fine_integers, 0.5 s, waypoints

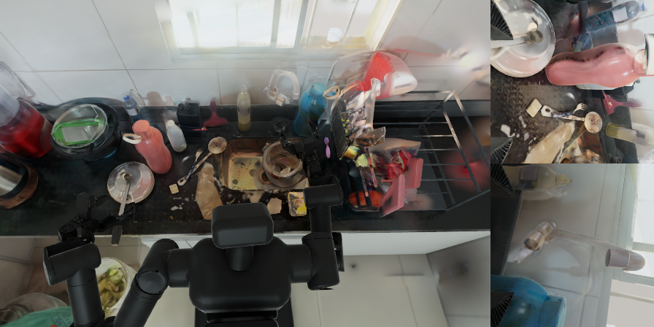R 570 -231 253, 97 21 -9, 22 -97 14, 108. L 263 433 203, 73 -33 -59, -39 -92 2, 108. Camera -101 -14 1185, 46 -1 -89, -2 -100 0
56961,-23075,25310,-22457,-3931,-20894,10800,26320,43310,20339,25891,-5159,12988,10800

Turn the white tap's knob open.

66479,-20773,26363,-21479,-12199,-22310,10800,26320,43310,20339,25891,-5159,12988,10800
